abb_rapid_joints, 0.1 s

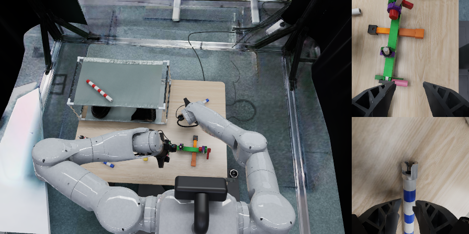R joints -32 -85 -1 -50 -26 22 45, 554 -3 28, 45 2 -89, 75 53 39, 21. L joints 5 -27 26 -129 -42 47 -19, 274 105 148, 9 -30 -95, -100 -6 -7, 35. Camera -23 53 1304, 38 2 -92, 5 -100 0
T_ROB_R: MoveAbsJ [-32.1,-85.1,-1.4,-49.6,-25.8,21.8,44.5], vmax, fine, tool0;
T_ROB_R: g_MoveTo 20.9;
T_ROB_L: MoveAbsJ [5.3,-27.4,26.3,-128.6,-42.4,46.8,-18.7], vmax, fine, tool0;
T_ROB_L: g_MoveTo 35.4;

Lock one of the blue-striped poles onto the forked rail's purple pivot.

T_ROB_R: MoveAbsJ [-32.6,-86.8,-1.4,-46.0,-25.7,20.1,43.4], vmax, fine, tool0;
T_ROB_R: g_MoveTo 21.9;
T_ROB_L: g_MoveTo 35.5;
